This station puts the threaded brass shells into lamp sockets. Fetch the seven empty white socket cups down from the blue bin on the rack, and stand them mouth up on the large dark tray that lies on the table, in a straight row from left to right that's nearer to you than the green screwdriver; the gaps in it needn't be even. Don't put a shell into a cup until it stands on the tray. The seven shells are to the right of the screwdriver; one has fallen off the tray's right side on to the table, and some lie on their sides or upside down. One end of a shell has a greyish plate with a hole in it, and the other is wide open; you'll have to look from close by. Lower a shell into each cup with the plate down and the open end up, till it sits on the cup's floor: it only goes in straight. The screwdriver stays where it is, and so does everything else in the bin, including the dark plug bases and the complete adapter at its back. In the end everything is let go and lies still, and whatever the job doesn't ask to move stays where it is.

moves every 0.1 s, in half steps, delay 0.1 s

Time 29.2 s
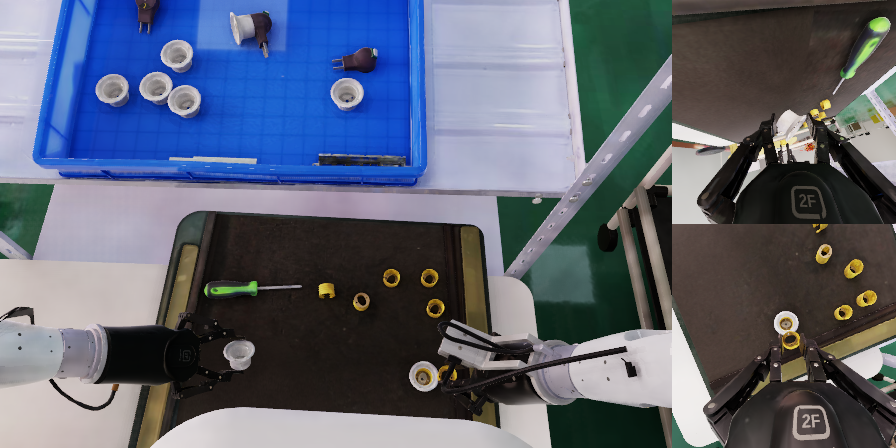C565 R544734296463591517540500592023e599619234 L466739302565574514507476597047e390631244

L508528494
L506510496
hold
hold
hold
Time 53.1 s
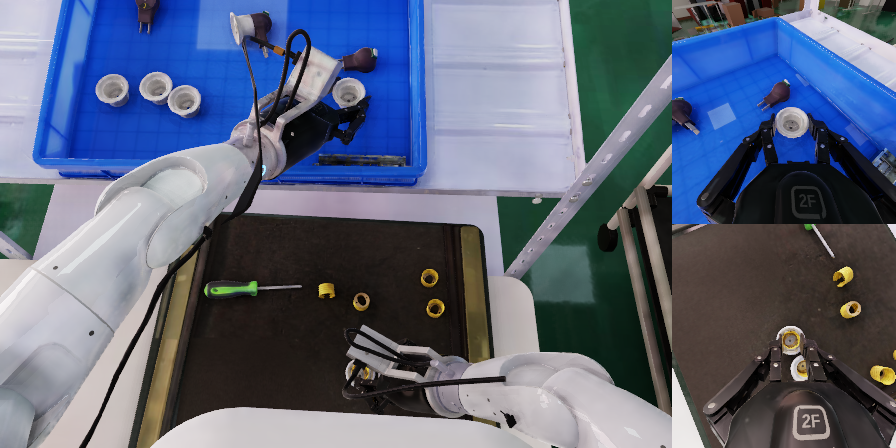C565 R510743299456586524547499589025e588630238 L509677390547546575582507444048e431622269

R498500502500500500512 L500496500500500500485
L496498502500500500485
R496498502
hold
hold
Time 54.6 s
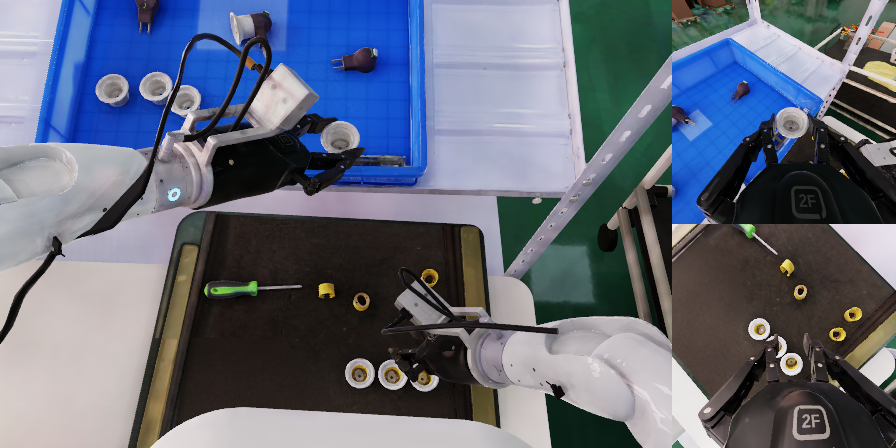C565 R536728312472590533582505558036e595620239 L505659345570554546554502416048e399612260

R595504548502550494500 L475590379488528495490
R583510543504544496500 L479606383490524495490
R554516527506528498500 L485618391494520496490
R537514522506516498500 L488626397494516496490
R519508509504506498500 L490634406496510498490
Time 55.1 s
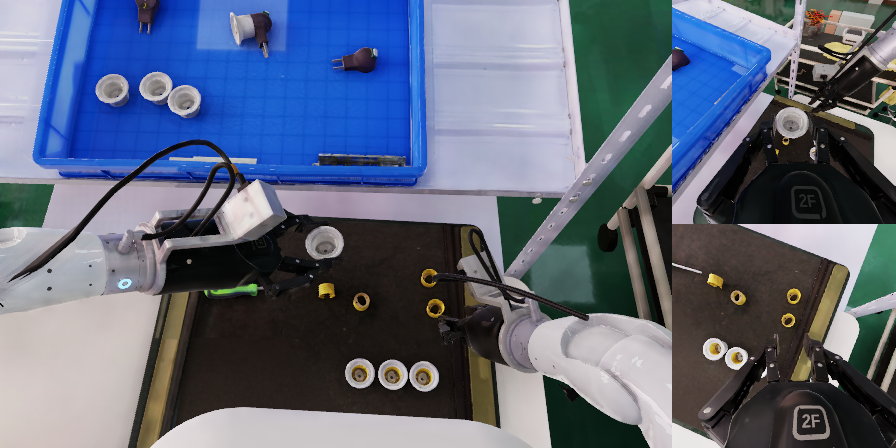C565 R551731320485590541595501533036e596621237 L502684319579553529536498407048e390626248

R508500506e498512494 L493638416496506498490
L497644424498504502490
L500646434498500504490
L506648441
L509650449498498502490
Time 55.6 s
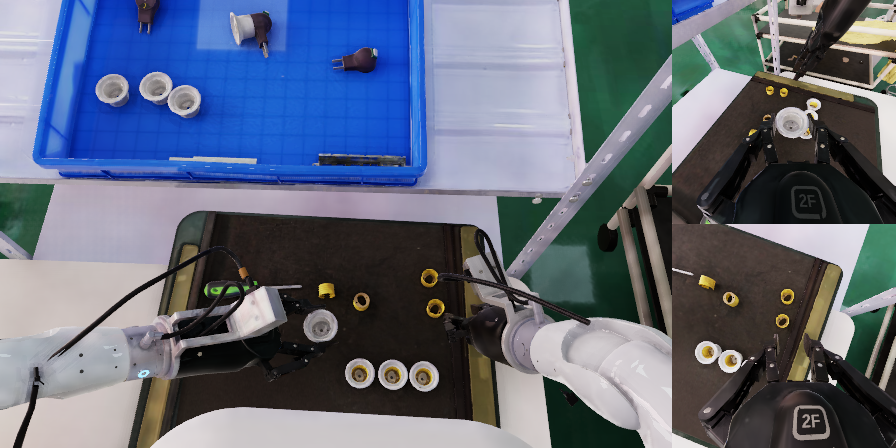C565 R552731320485590542595501532036e596622236 L500719305578556529533503406048e394642236

L514640461494498500490
L518626469494498498490
L519588481496496496490
L521562483496498494490
L515526491
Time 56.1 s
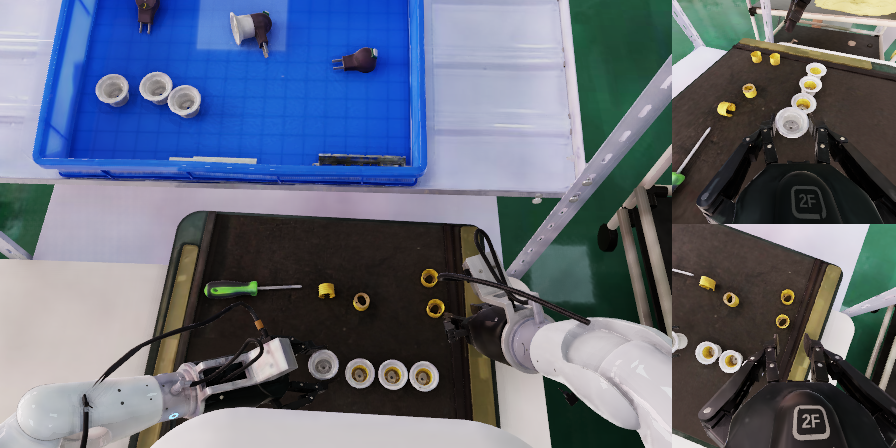C565 R551731320485590542595501532036e596623236 L501743301578556529533502406048e404654231

L512506495
L510494499
L506496500
L504496500
L504496500
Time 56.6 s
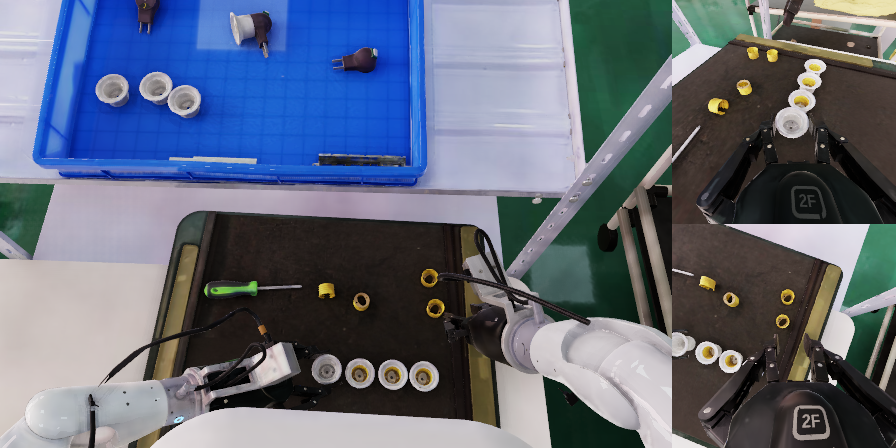C565 R551731320485590542595501532036e596623236 L502744300578556528534500406048e408655231

hold
hold
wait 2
L500508500
L500518500
L502520500
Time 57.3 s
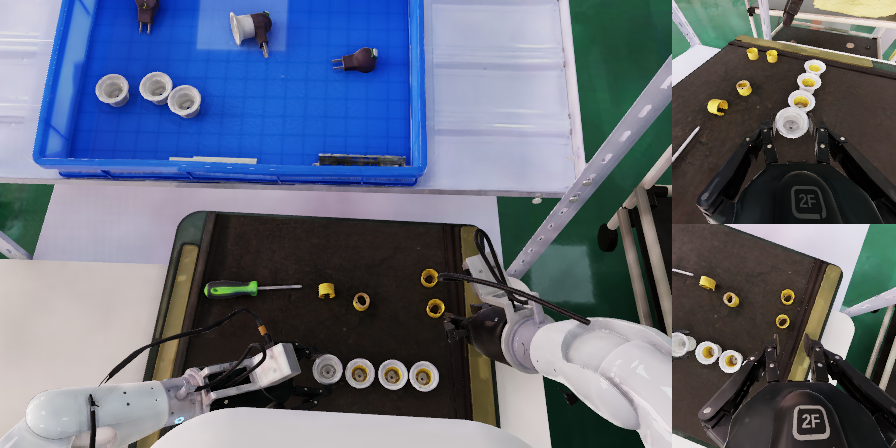C565 R551731320485590542595501532036e596623236 L502746300578556528534501406048e409656231

L504516502
L504506504500500500519
L502500504498500500519
L500498504500500500515
hold
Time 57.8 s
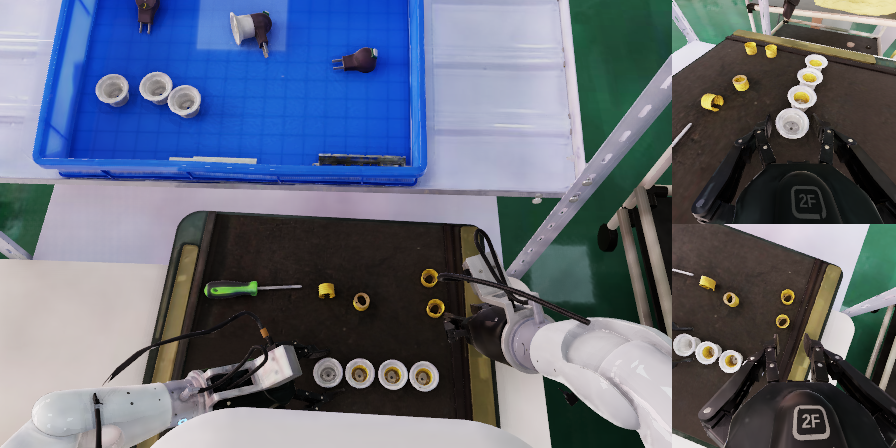C565 R551731320485590542595501532036e596623236 L502747300578556528534500406065e410656232

hold
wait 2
L500474500
L498448502
R478492505498500502500 L488410507
R459482511498498504500 L477386509
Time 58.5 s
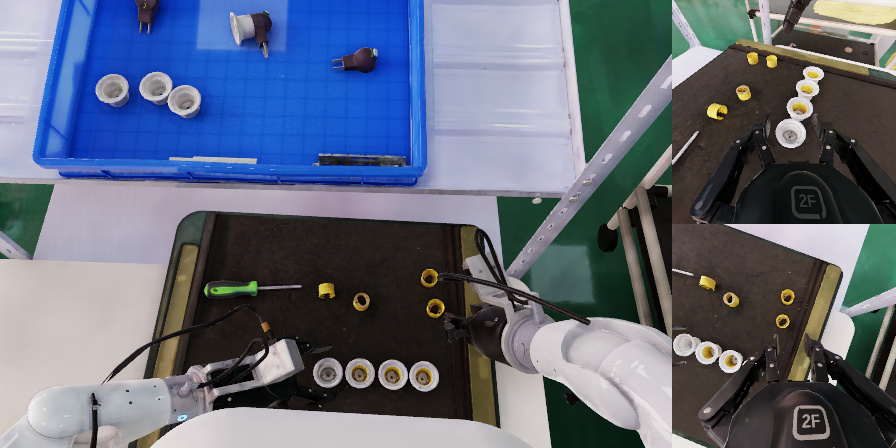C565 R550731320485590541595501532036e594623238 L504737300579555527535497406065e404652232

R417476527502496506510 L469364522506504504500
R396482532504494508510 L460360532506504504500
R372496536510492507507 L451358543506504502500
R378508537514496507500 L447360547504504502500
R372522534520494505500 L439366556504500502494
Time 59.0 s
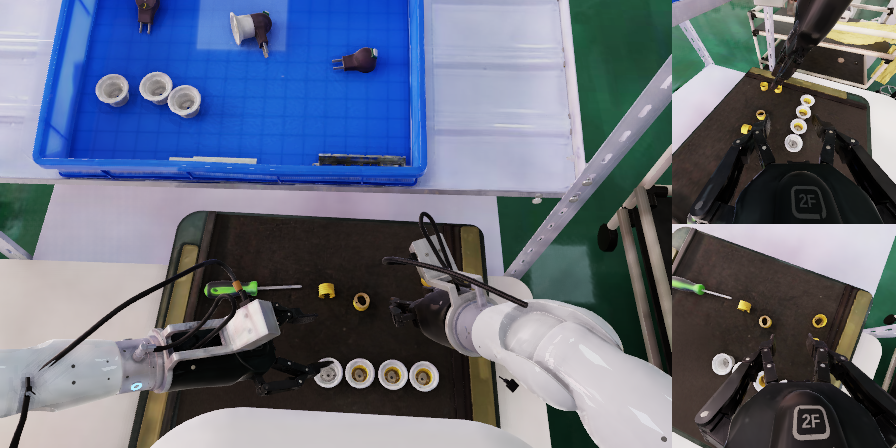C565 R524729328478586546593505536045e583629243 L496704305580555525532496405065e387635236

R376530534526496502500 L436366562506498504494
R389540527526498502500e416596469 L426376569502494504495
R403546524524500503500e413592459 L420378575502490504500
R439544518514502501500 L413388583494474506500
R457536511508498500500 L409396586489464511500
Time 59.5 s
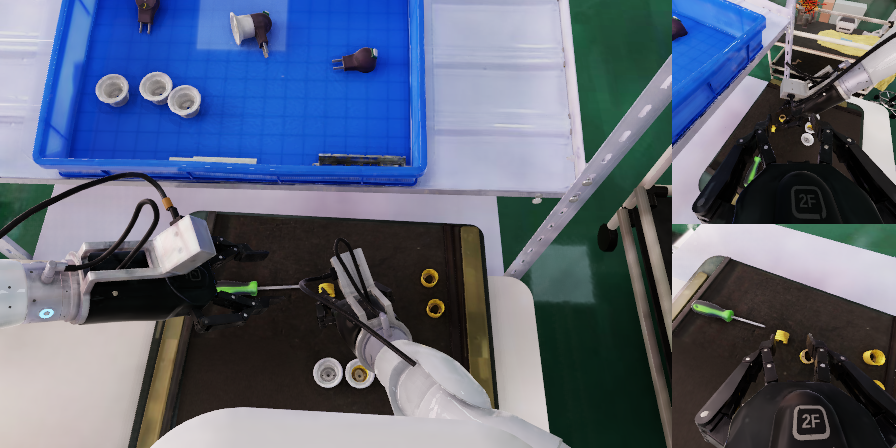C565 R498739335475575562593500537045e565646239 L477673323574560532545493411059e381616243

R485516509 L403410590489456513500
R496508500 L400414596487448511500
L398428598487440511500
L396436603487436509500
Re505490510 L404450604490432507500
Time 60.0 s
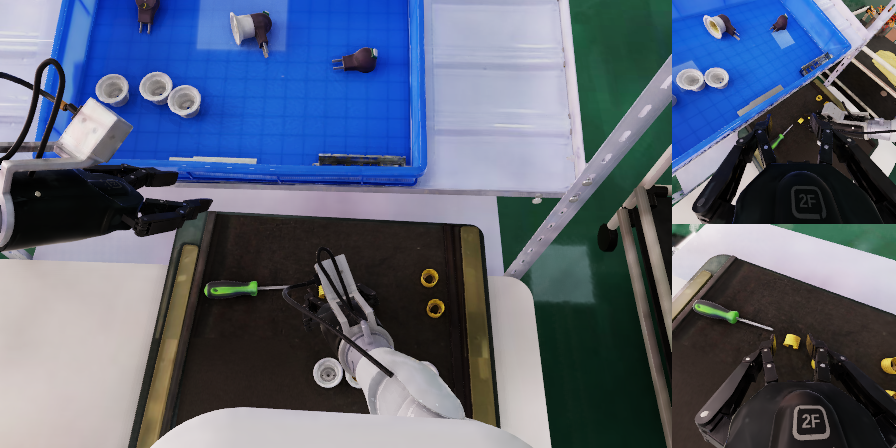C565 R496741335475574563593500537045e561649238 L450658346545572554585484450059e382600249

Re507490510 L402460608492424506500
R504500504 L412478608500424504500
R504500502 L418490607508424504500
L428518605512428501500
L436534604516430499500
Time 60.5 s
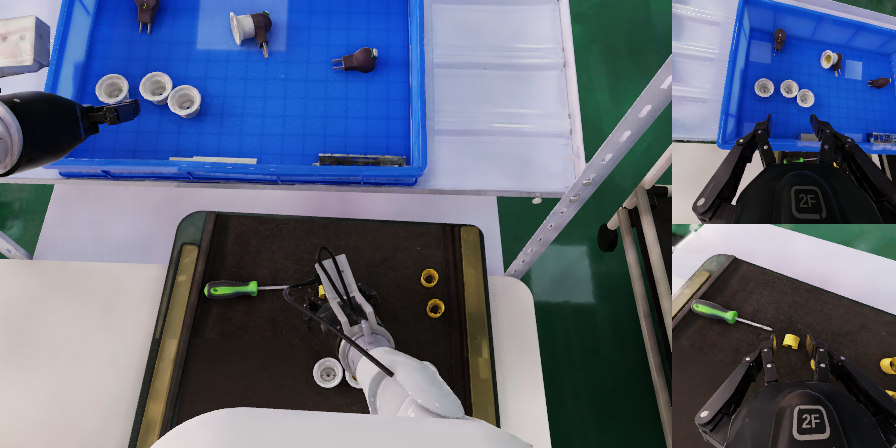C565 R497741335476574563593499537045e562648239 L427655371502570571598483514059e393596259

L455556589514444499500
L472568574512458499500
L489558553508472500500e582562529
L498548534504484500500e567554518
L509532513500494498500
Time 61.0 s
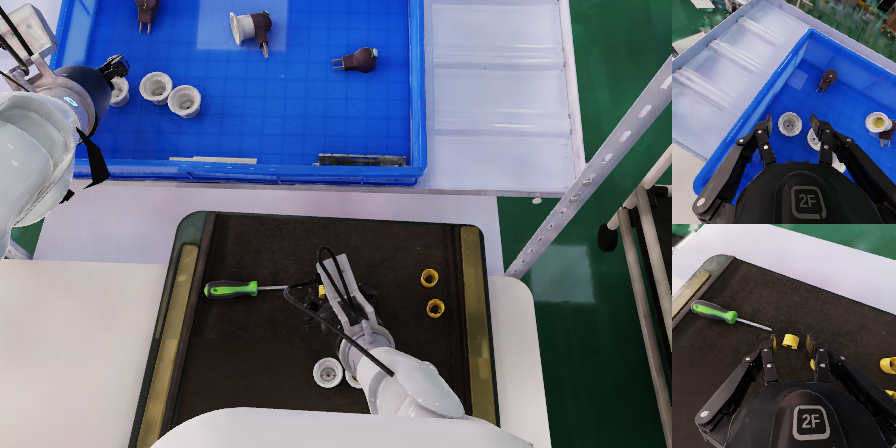C565 R497741335476574563593499537045e562648240 L418666389476562575586478546059e411604269

Re504492508 L506518504
Re504492508
hold
hold
hold
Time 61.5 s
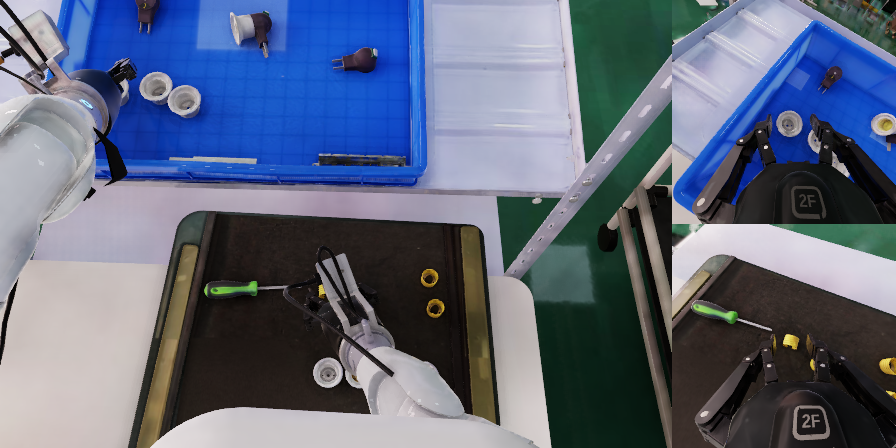C565 R497740335476574563593499537045e562647240 L418668389476563574586478546059e415608270

hold
R500520500 L500510504502498500500
R500536504 L500522508504496500500
R500546502 L500534508504496502500
R496542504 L500538506502496502500
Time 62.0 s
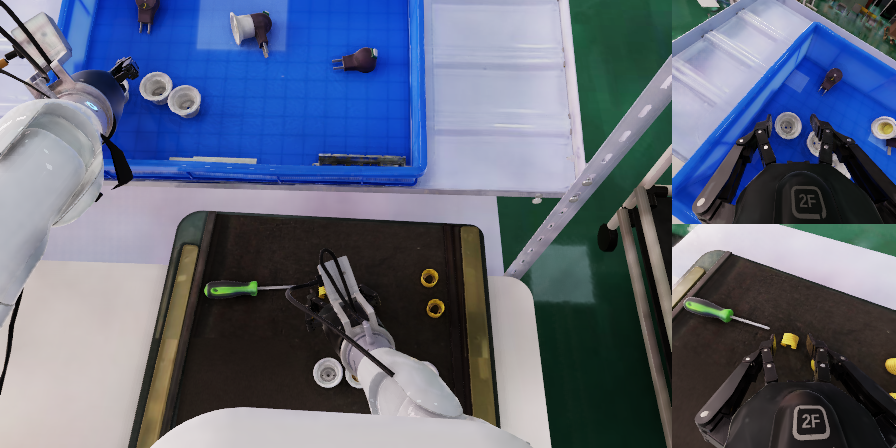C565 R497747336476574563593499537045e560648240 L418672391474561575584476548059e417611270

R496524502498500500469 L502536506502496502500e528538498
R498508498498500500469 L502530506e528538496
R498500500500500500477 L506526500500498500473
R500500500500500500488 L504514498500498500473
R500500500500500500488 L502504500500500500481
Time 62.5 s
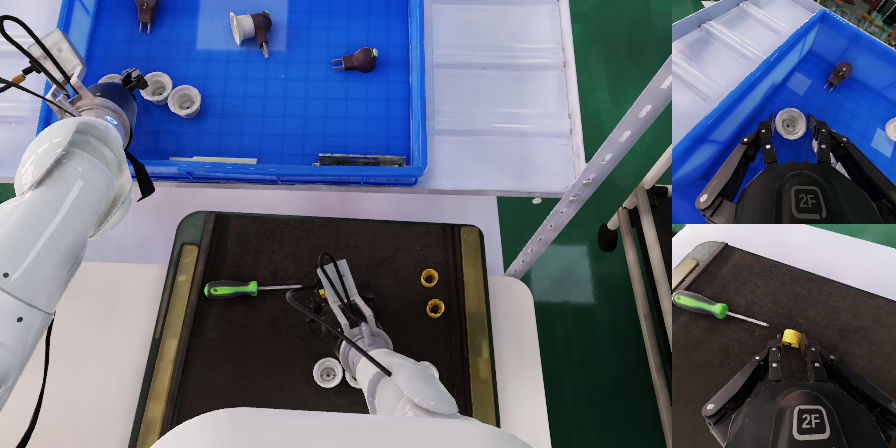C565 R497749336476574562593500537027e558649240 L419676392472559575584476549048e421616269

R500500500500500500488 L498502498500500500485
L498502498500500500485
L496502498498500500485
R505480488500500502490 L494502498
R511462475498502504490 L496502498
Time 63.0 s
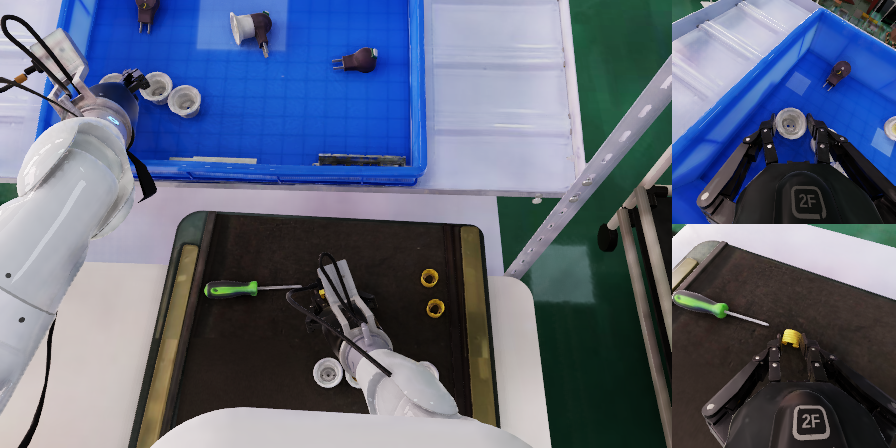C565 R497746335474574562593501537027e563647239 L419676392472560575584477549048e420615269

R527454452482520527490 L502476492502500500490
R538454434465538548490 L501452486
R546462433453546557490 L510412469504504504490
R538472430450546559490 L519382453506506508490
R536476432447552555490e572468472 L540386427492524506490e456454497
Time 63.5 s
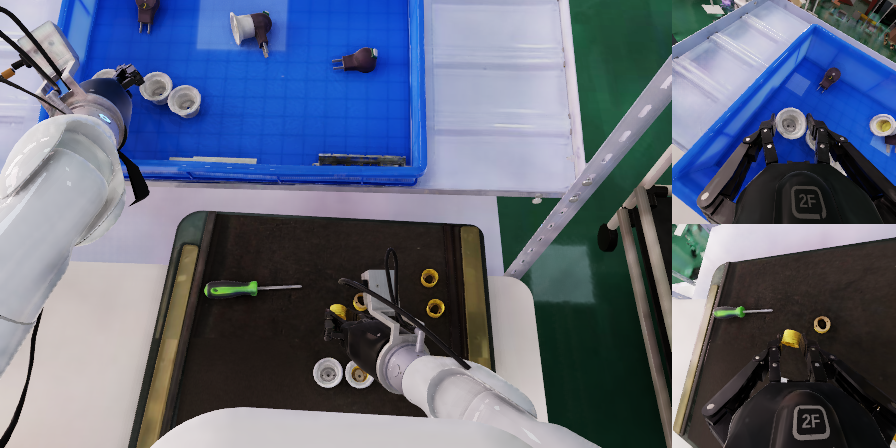C565 R504737318459579546588547496027e581641234 L423661383475559577587479545048e414609269

R534480430445556551490 L553404409476538507490e454422499
R530490426441558548490 L560428398468550500490
R535498424439558544490 L570446396466562496490
R536502428436558542490 L570474394473568492490
R536506428434556538490 L572496395479570489490e417466453
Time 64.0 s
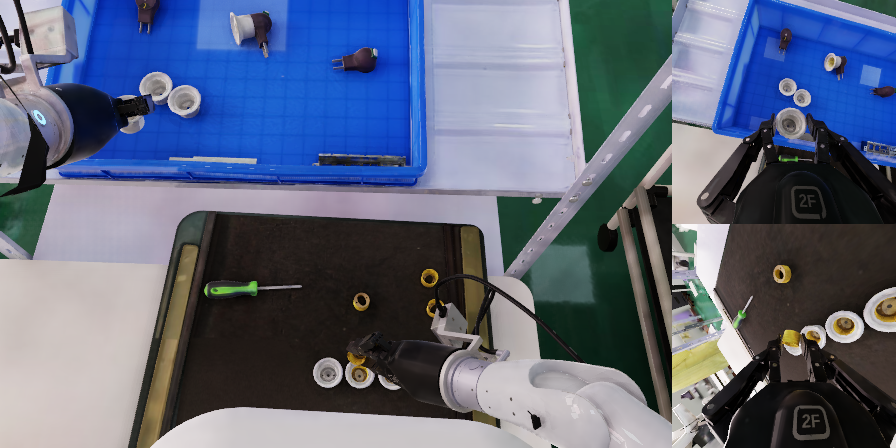C565 R511736301447580529551558436027e591637229 L441651358509577563599487502048e402598265

R532510428432556534490 L570528396487568487490e419496447
R530512430430554532490 L568538402493564486490
R528518432431548526490 L564564402495560488490
R522520437433546522490 L570580404497558488490
R509516455455530517490 L567594410499552490490e474556468
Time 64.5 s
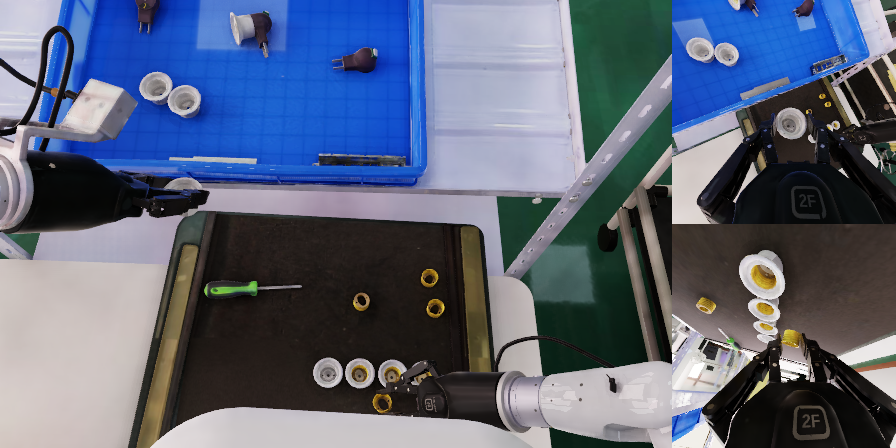C565 R520740283436576508501511401027e591637229 L461663332548578539581478445048e388603255

R506518470475518510490 L565602414500546492490e486556473
R499520490490508505490 L559612422502540494490
R498524498 L560618424504538494490
R494526500 L556626430507532492490
R494524502 L556630436509526489490
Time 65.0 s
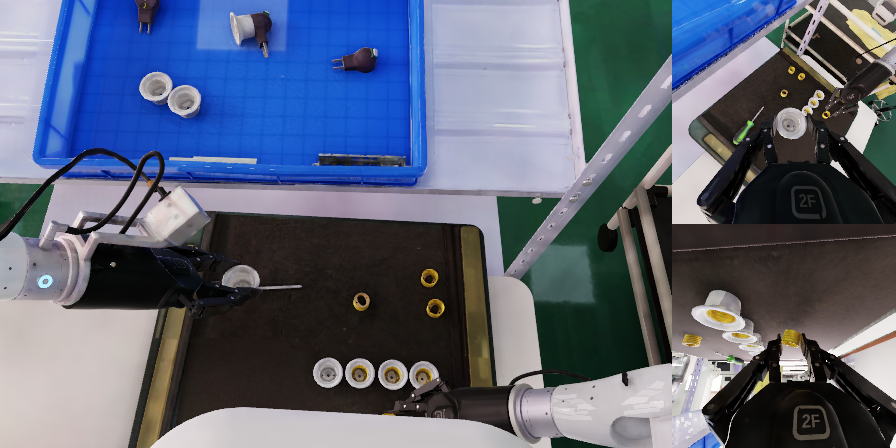C565 R521747279434575505494501400027e584639233 L477689314564574523553479418048e386619248

R496512502498502502522 L548638441510520493490
R496500502498502502522 L545642445508516494490
R496496504500500500517 L539644456506510496490
R496498502500500500505 L536646462502502498490
R500486500512488497500 L530634472
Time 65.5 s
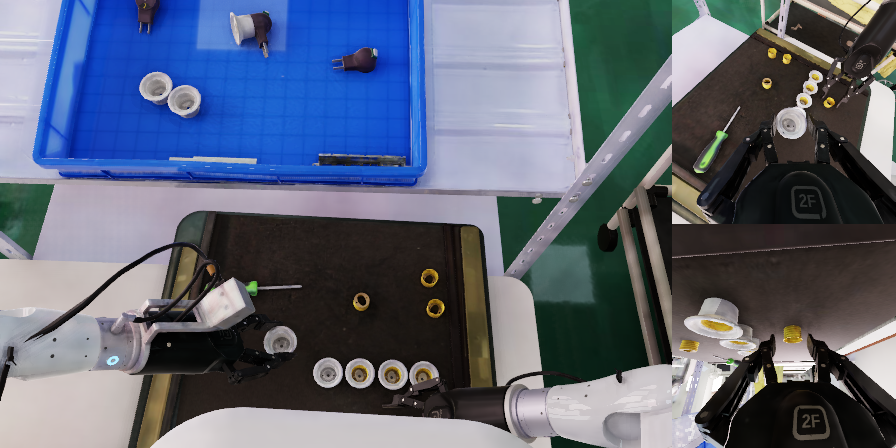C565 R520748279433574504495501400047e583639234 L486727302569570520541485410048e393639239

R504474500522476495500 L525622478
R504472498542452491500 L519586491
R504480498555434487500 L518560495
R504486496559430484500 L512526503
R504488498559428484500 L508508502
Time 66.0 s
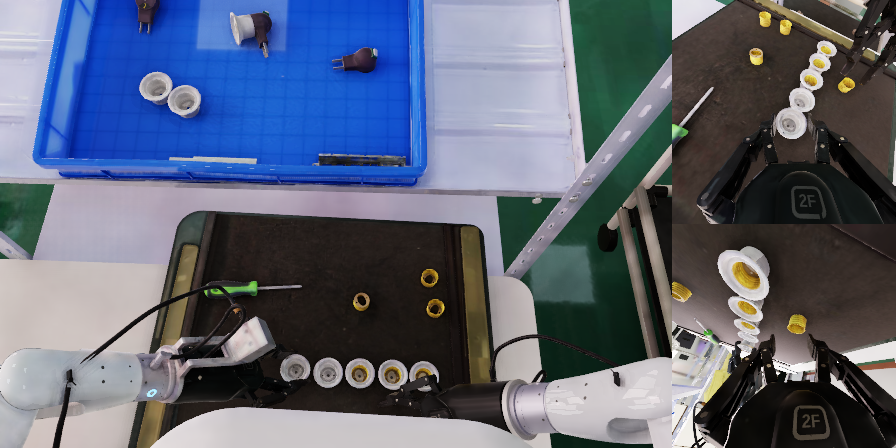C565 R520742279439579505545540420047e590637230 L489745300569570519542484411048e401648237

R504490496555426485500 L504496504
R502490498555426487500 L502498506
R502492502555424487500 L502496506
R502494500553424485500 L502496506
R500494500551424485500 L502496506
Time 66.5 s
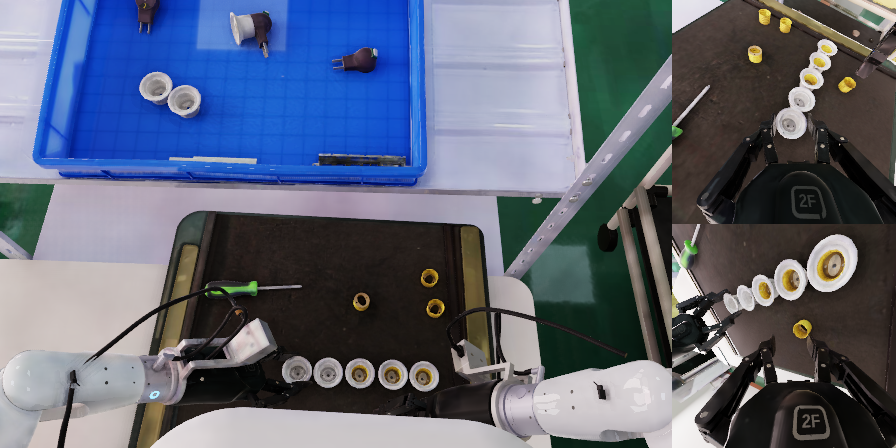C565 R521740279446584505584555494047e593635229 L489744300569569520542484411048e402649237

R500494502549422485500 L500498504
R502496500547420485500
R500494500547420487500
R498494496545420487500
R500496498543420485500
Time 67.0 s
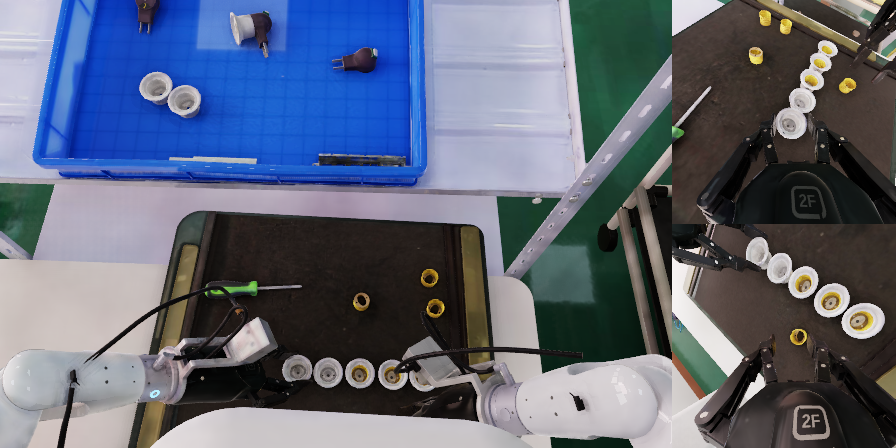C565 R521739278453588505563529572047e594633230 L489744300569569520542484411048e402649237

R500496502543418485500
R498498500541418485500
R496498498529436490500
R496498498522452493500
R498498498512476495500
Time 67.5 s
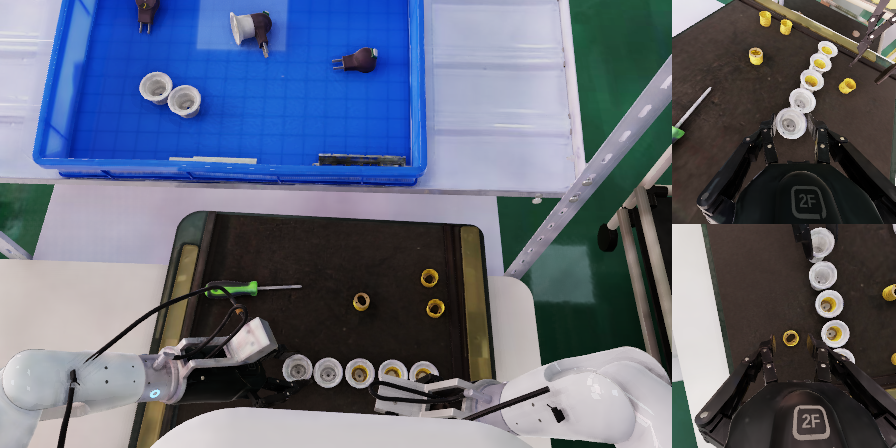C565 R521739278459591505513500599047e593631232 L489744300569569520542484411048e402649237

R496498498502494498500
hold
hold
hold
hold
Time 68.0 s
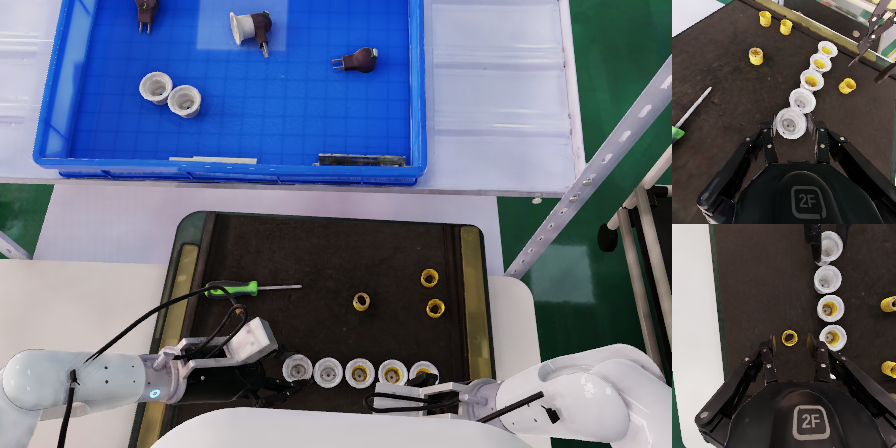C565 R521739278459591505512500599047e592631233 L489744300569569520542484411048e402649237

hold
R498518498 L498508500
R498536498 L496514500
R500546496 L496512496498500500519
R498544500 L500506494498500500519
R498526500502500502464 L502502496500500500515
R500510500502500502464 L502502498500500500505
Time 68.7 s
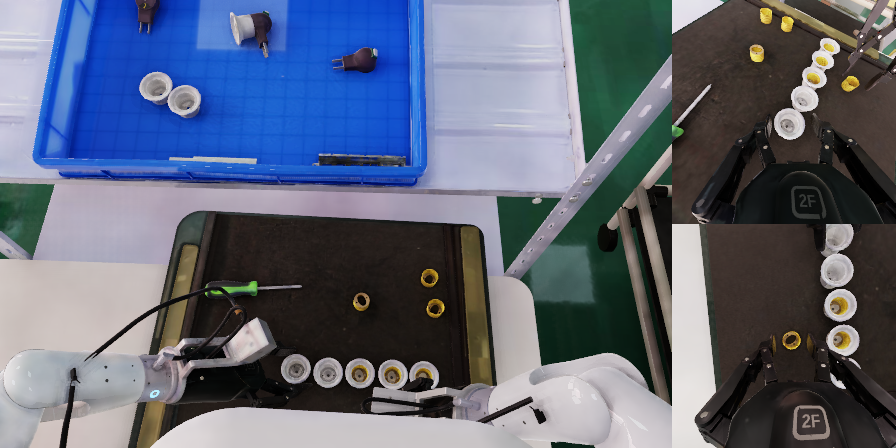C565 R521748278459591505511500599031e590634232 L489745301569569520542485410065e403649237

R504500502500500500474 L498506496
R502498504500502500488 L496506494
R500498504500502500488 L500502496
R500500502500500500488
L498476498
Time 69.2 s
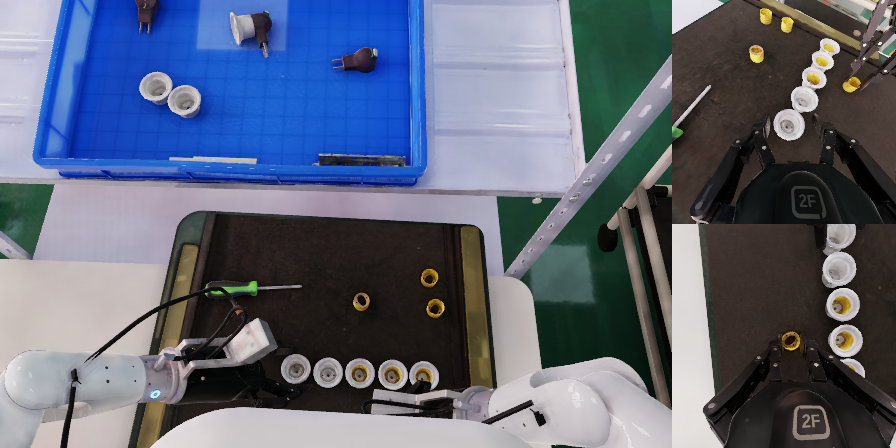C565 R521748278459591505512500599024e590634232 L489746301569569520542484410065e401648237

L498450500
R491474509 L493408508
R483452517 L485378517
R455434545502496500490 L480358525504504502500
R432430564502494500490 L472356530504504502500
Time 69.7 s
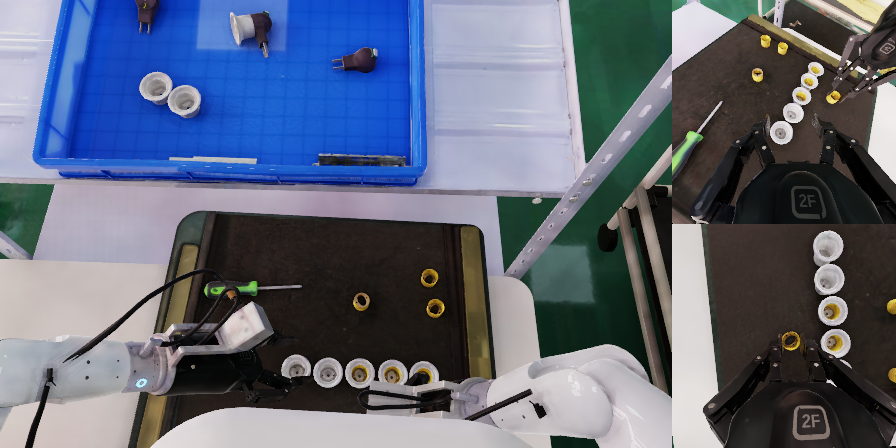C565 R517740282459591505512500599024e587632237 L489722301570569519542481411065e393639239

R415456577502492500490 L467356542506502502500
R416492575500492500490 L465354548
R437516550498494500490 L460356561
R458522531 L456358567
R485518513 L449366579502490504500
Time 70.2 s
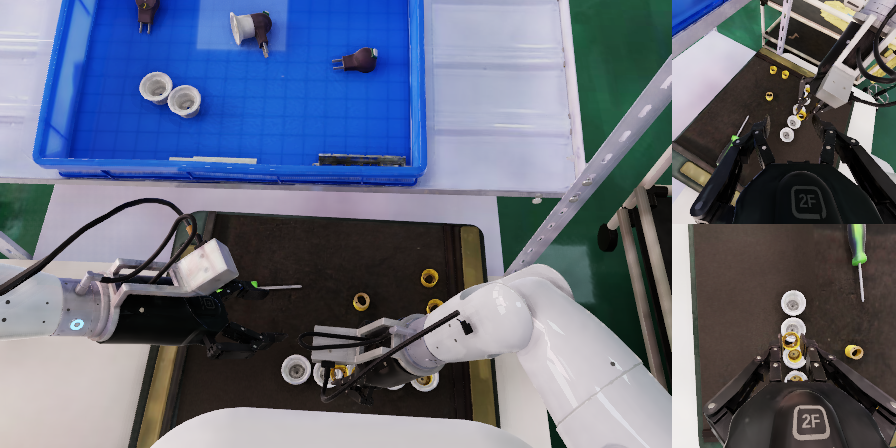C565 R500737298458591503507500600024e571630251 L479686313569570519542482411065e387620248

R494506504 L447372585500484504500
L442384594500470508500
L438394600499456510500
L432408606503444512500
L427420615503436512500
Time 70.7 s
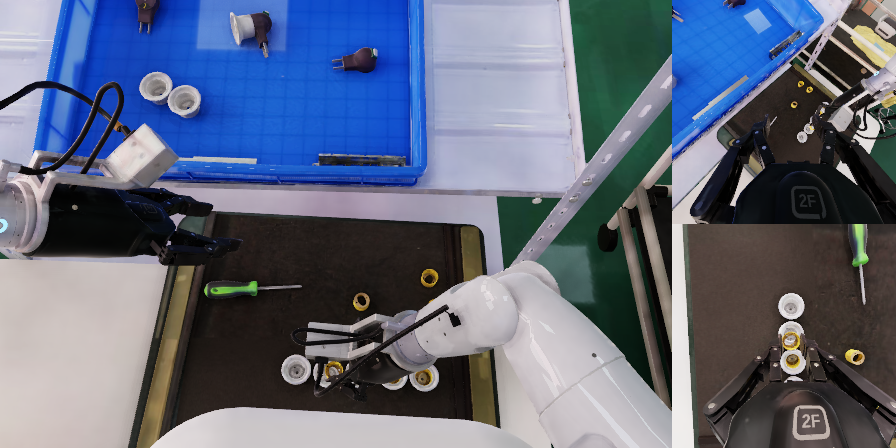C565 R499737298458591503507500600024e568630252 L462662337552575540575483436065e389604256

L425438621505430510500
L429450625506424508500
L437474622512424503500
L445490622516426501500
L453520617522430499500
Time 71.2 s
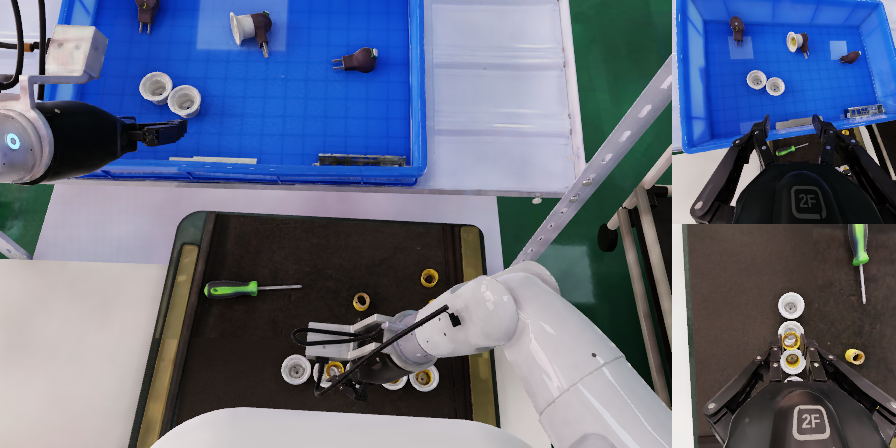C565 R499737298459591503507500600024e568630252 L443655366514573567599485495065e397599262

Re502490506 L463540612528434498500e595558544
Re502488506 L480564591524450499500
L495574576520464497500
L501564552512476497500
L508554532504488500500e562552504
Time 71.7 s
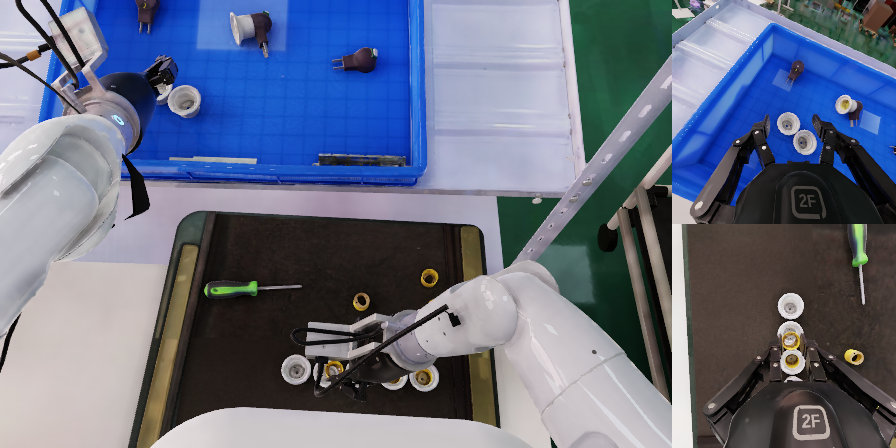C565 R499737299458591503507499600024e568629253 L434666390481557580590478537065e416611269

L509526517e536532500
L508516504
L506506500
hold
hold
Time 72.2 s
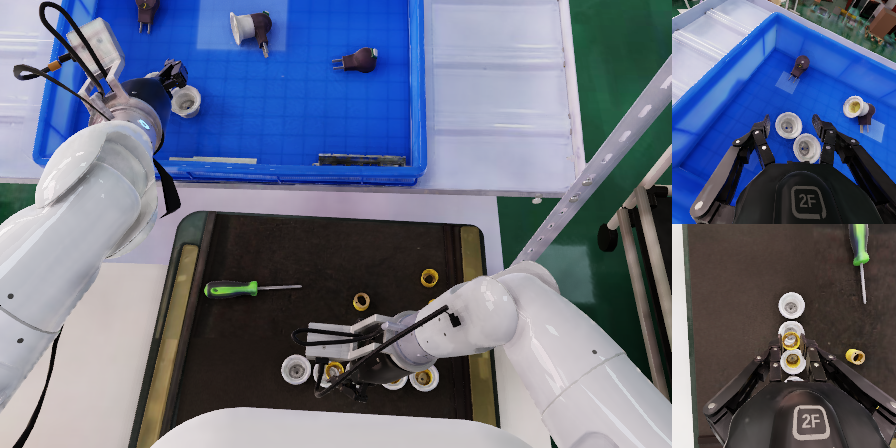C565 R499737298459591503507500600024e568629253 L435669391481557580590478538065e421616270

hold
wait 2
R488502503 L500516504500500500493
R478504505500498498490 L500532508500500500493
R478510503 L500542508500500500495
R488516501 L502542508
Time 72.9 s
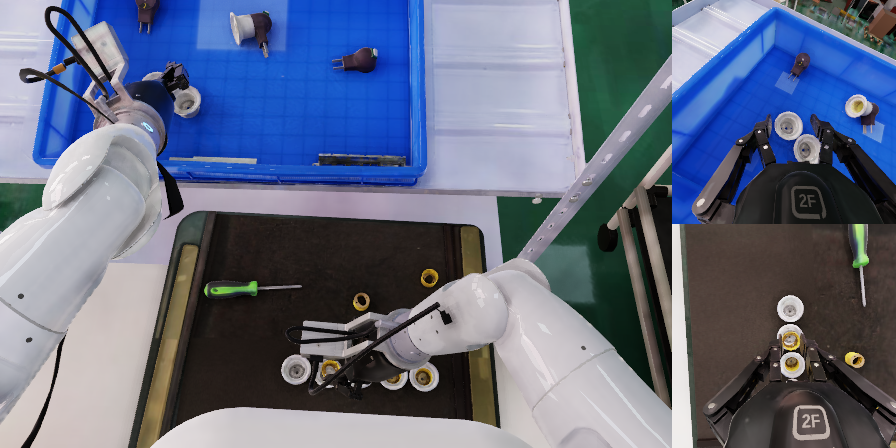C565 R497738299459591503507500600024e566629254 L435673393481556580590477537059e422617269

R498522498 L502526504500500500473
R498520496 L502510500500500500473
R496518496 L500500500500500500480
R496516496 L500500500500500500485
R496510496500500502514 L500486500500500500485
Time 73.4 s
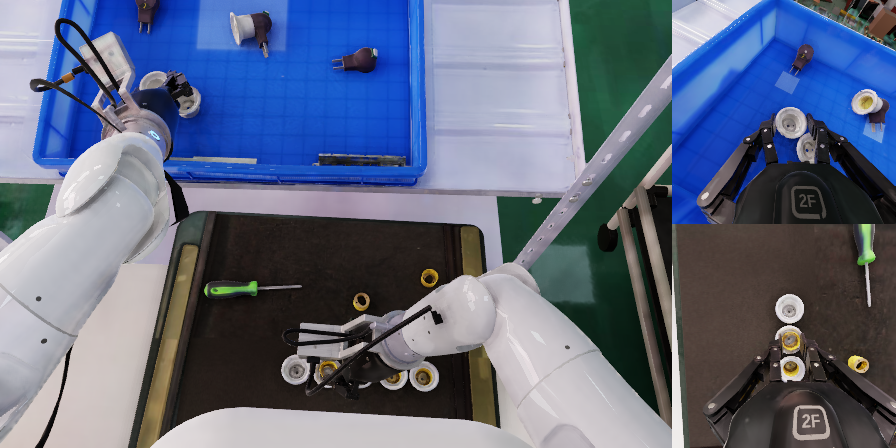C565 R497743299459591503506499600025e563630254 L435676393481557580590477537047e423618269

R496504498500500502514 L500472500500500500485
R496500498500500500511 L500462502
R496500498 L496462502
R503484512504506502500 L496452494
R510470527508516504500 L495440488
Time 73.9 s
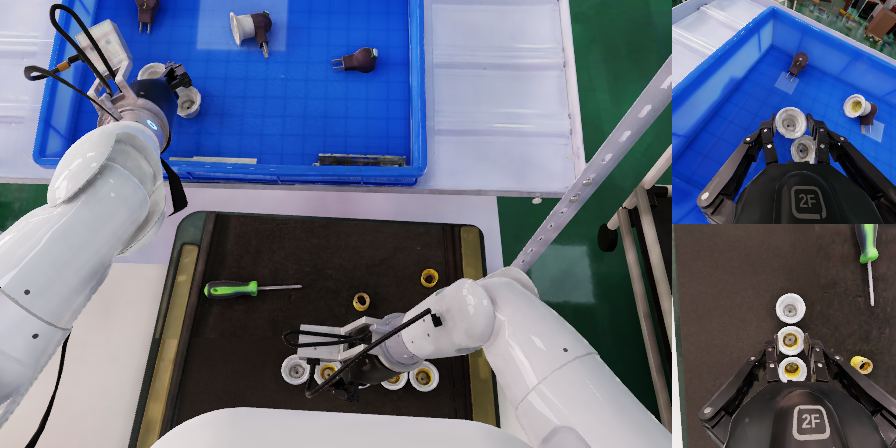C565 R497741301458591506511498599036e569632249 L436668392481557580590478537047e421613270

R525472551519540511508 L504412464496506502490e474468502
R534478562529560518508e613522419 L510394439492512502490e460452502
R540488562532564528506e601546390 L524408408482532501490
R532488564534562538500e566574368 L529432386470550506490
R536498558534560538500 L525466376468560502490
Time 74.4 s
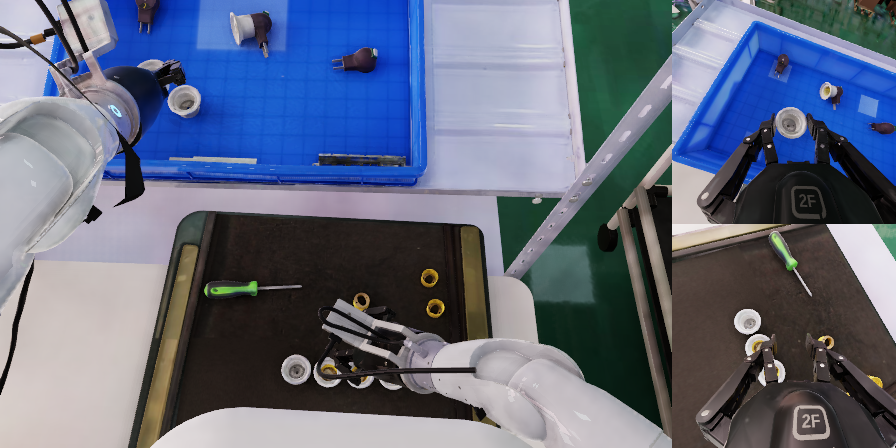C565 R504737316454576545558487581043e580641232 L444653373498569573598486516047e411604268

R532500558534560536500 L531488378470564498490
R523508553532554538500 L529526378478564495490e400476444
R523516551531552542500 L531546384485564491490e406500440
R520520539522536535500 L525568390491560491490
R505516524516520525500 L526582396495556488490
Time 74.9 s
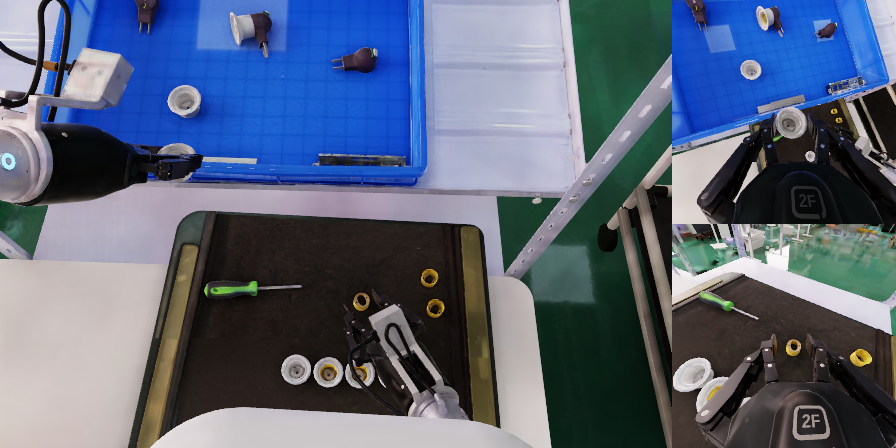C565 R512740330464544582591497541043e569662205 L457661340542578546586482452047e390602256

R503502518509510511500 L532600396499552488490
R492496506 L528608402501544488490
R494496502 L528620406503538490490
L529626412505534490490
L529632418506528494490
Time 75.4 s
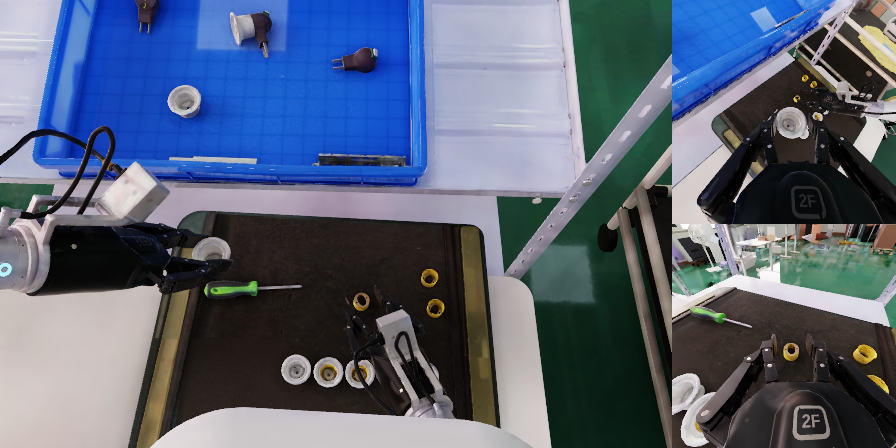C565 R512740332465540585592499539043e564664205 L467687318564571530558481421047e382619243

L527636424504524496490
L528638430504522494490
Re506496508 L530642438502520492490
Re508496507 L527646446500514494490
L529644454498508496490
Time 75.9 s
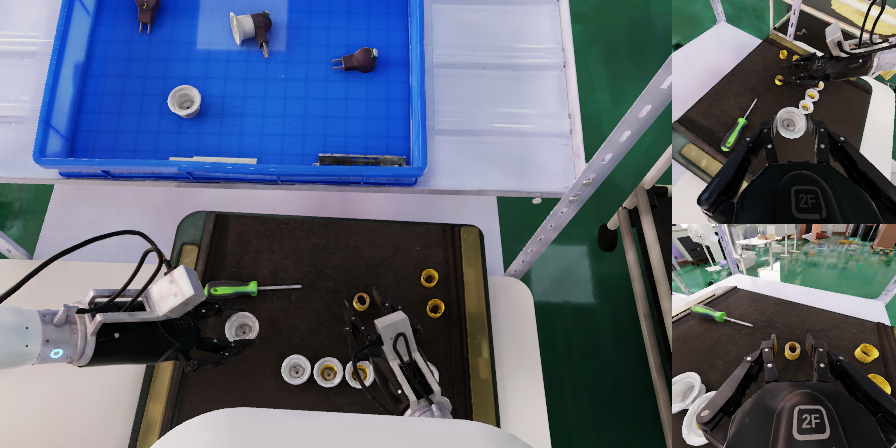C565 R512741331465541584592500538043e564664205 L472721305571567522541486410047e388636236

R502496502 L526630466
L525616476496498496490
L519582489496498496490
L515558491
L514522499
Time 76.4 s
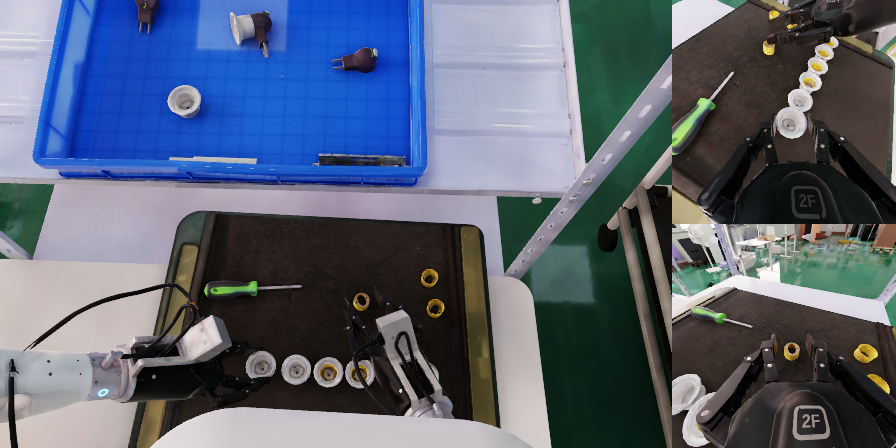C565 R512740331465540584592500539043e564663206 L475745300571567520540484410047e398646237

L510502503
L506494506
L502494504
L502494504
L502494504
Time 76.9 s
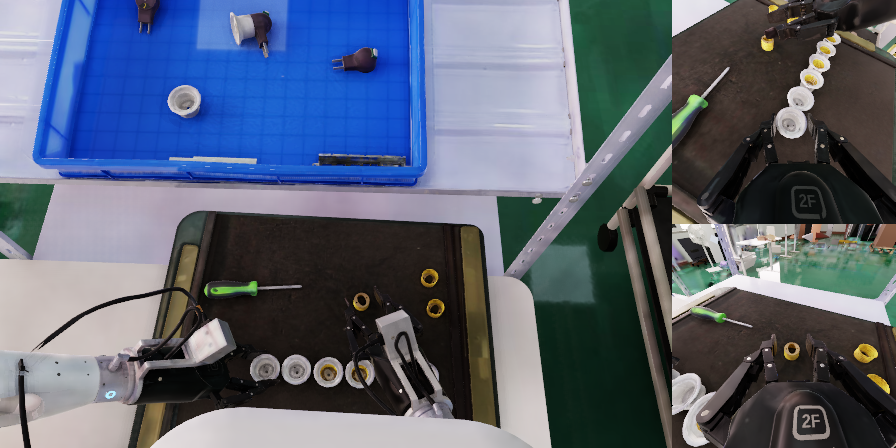C565 R512740331465540584592500539043e565663206 L476745301572567520541483410047e401647238

L500496502
hold
hold
hold
hold
